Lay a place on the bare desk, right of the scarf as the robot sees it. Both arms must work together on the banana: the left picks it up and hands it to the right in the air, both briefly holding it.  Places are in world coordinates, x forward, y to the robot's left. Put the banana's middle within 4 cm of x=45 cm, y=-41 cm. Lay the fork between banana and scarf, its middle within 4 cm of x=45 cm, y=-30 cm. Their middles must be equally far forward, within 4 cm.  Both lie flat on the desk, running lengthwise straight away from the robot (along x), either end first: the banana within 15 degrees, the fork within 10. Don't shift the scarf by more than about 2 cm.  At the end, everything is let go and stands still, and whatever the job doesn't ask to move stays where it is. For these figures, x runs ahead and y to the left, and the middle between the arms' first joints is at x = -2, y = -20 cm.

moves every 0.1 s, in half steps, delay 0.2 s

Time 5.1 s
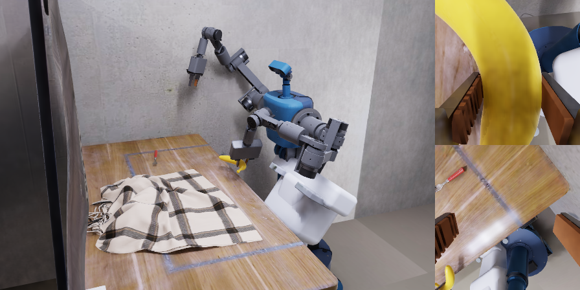C520 R470610790474596490534519592068 L534683674488586549598501522035

L436478512489508524490
L392456528480516544490
L376440542474520552490
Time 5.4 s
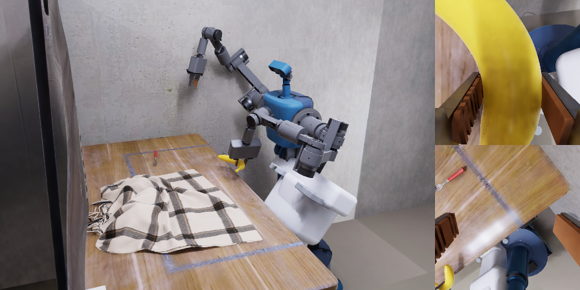C520 R470610790474596490534519592068 L528681675483587546598509520035

L395436548476520547490
L435454538484514531490
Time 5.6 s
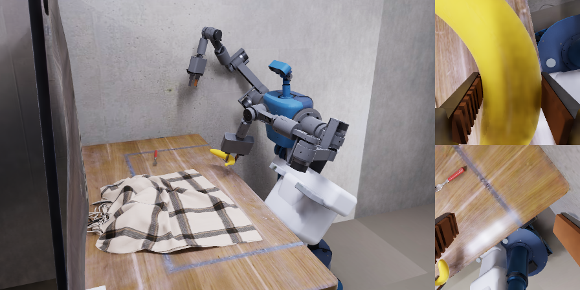C520 R470610790474596490534519592068 L514674679469587539595530511035

L477482517493506512490
L497498503
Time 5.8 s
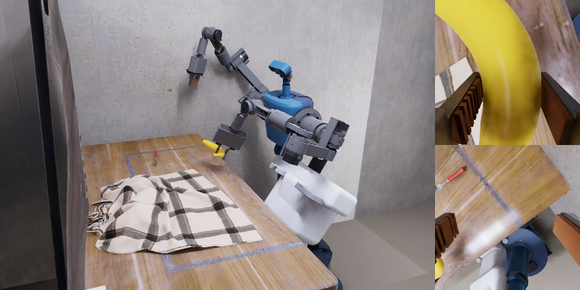C520 R470610790474596490534519592068 L507669684460585536591542503035

hold
hold
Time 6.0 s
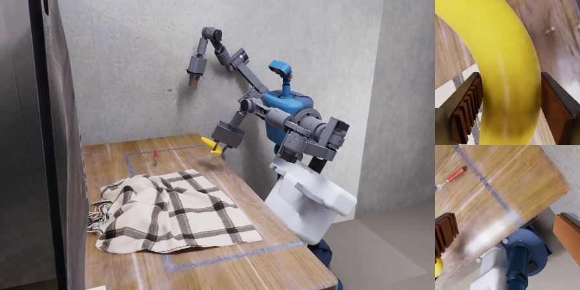C520 R470610790474596490534519592068 L506668684459584535590543502035

hold
R499502491
R494508464499504502500
R490518428498508506500
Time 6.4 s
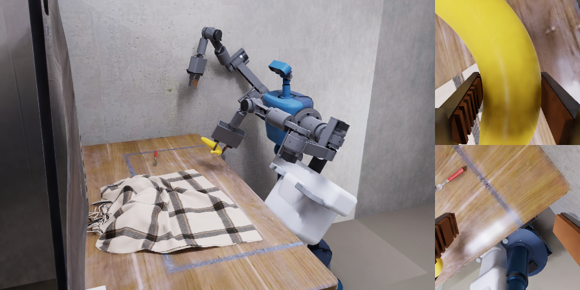C520 R470610789474596490534518592068 L506668684459584535590543502035

R489532396497510508500
R495544370497510508500
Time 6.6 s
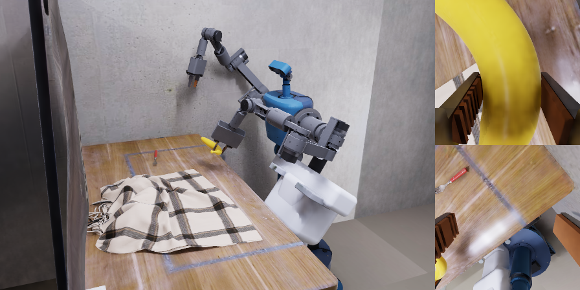C520 R468612782472595490537520590068 L506668684459584535590543502035

R507556349493510506500
R522570336490508505500
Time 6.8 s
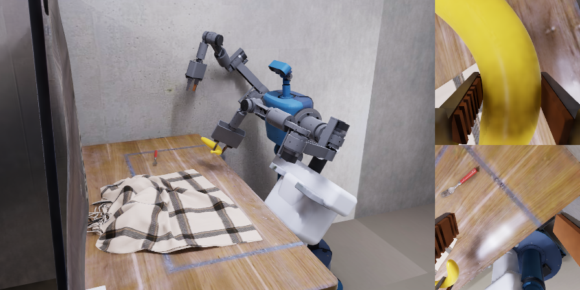C520 R468617768469594490541523588068 L506668684459584535590543502035

R542584330489506502500
R560592332488504498500
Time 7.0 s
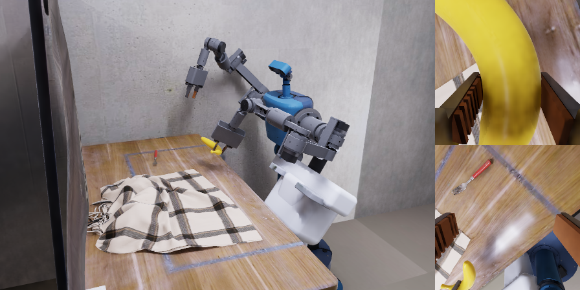C520 R469624750466593487544528585068 L506668684459584535590543502035

R575594342487502495500
R587592357486502493500
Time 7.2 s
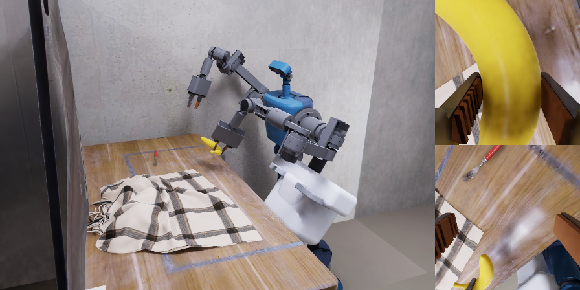C520 R476634732467593483547532582068 L506668684459584535590543502035

R591586380487502489500
R586572406489500490500
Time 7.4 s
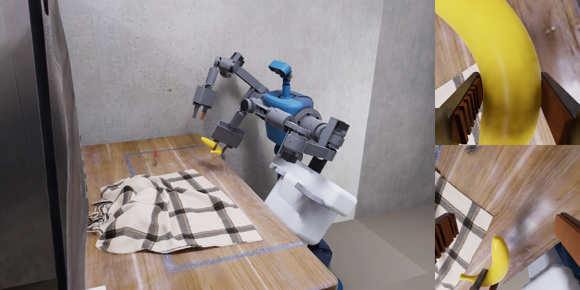C520 R485644716469592478549535580068 L506668684459584535590543502035

R569554434493500491500
R543532465496500494500
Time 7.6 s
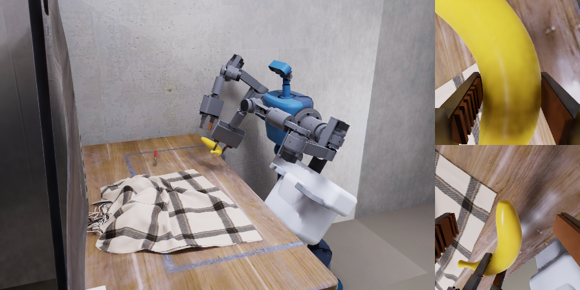C520 R494652705473593474551537578068 L506668684459584535590543502035

R516512487
R501502498
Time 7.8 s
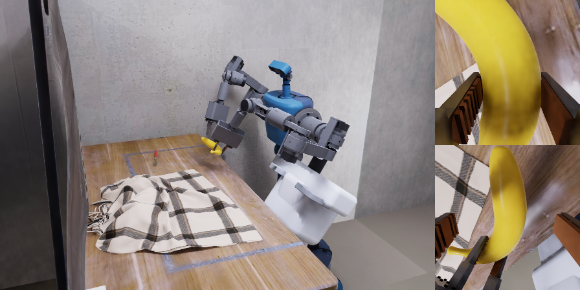C520 R499656700475593473552537577068 L506668684459584535590543502035

hold
hold
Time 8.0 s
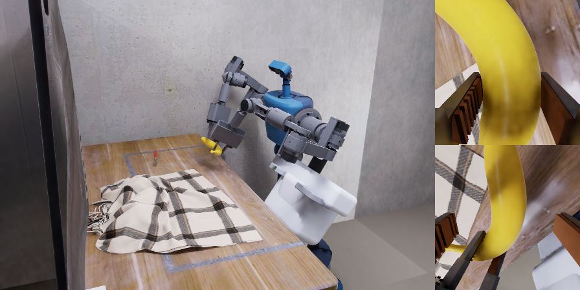C520 R500656700475593472552537577068 L506668684459584535590543502035

hold
L503490503501500498490
L506478507
L508474507503500499490
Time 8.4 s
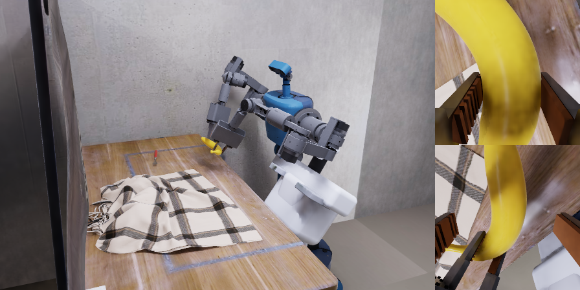C520 R500656700475593472552537577068 L506667684459584536590543502035

L508474507503500497490
L507474505503500497490
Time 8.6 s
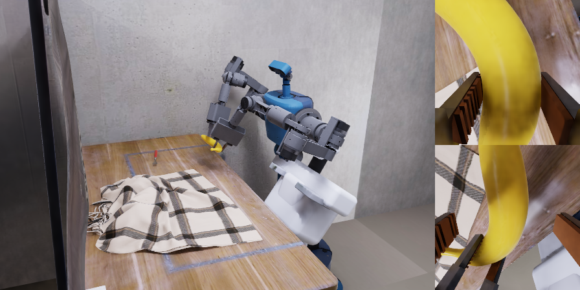C520 R500656700475593472552537577068 L506664685460584537590543503035

L506474507
L506474507503500499490
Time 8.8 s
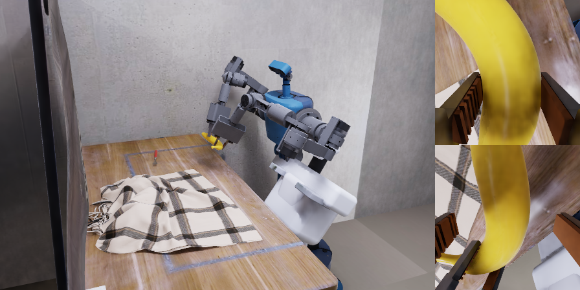C520 R500656700475593472552537577068 L507662686461584538591541503035

L508476507
L505486504
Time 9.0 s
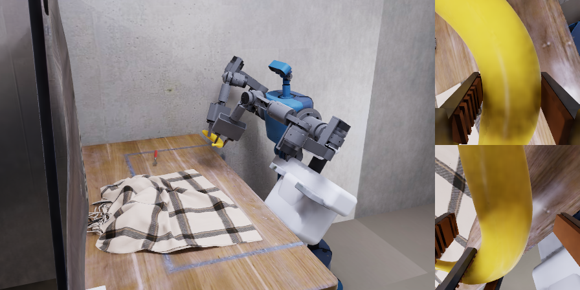C520 R500656700475593472552537577068 L508659686461584539591541504035

L502496501
hold
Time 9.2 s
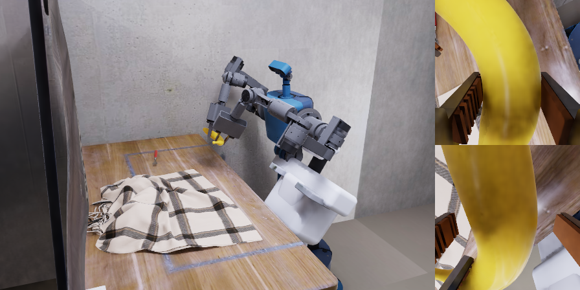C520 R500656700475593472552537577068 L508657687461583539591541504035

hold
hold
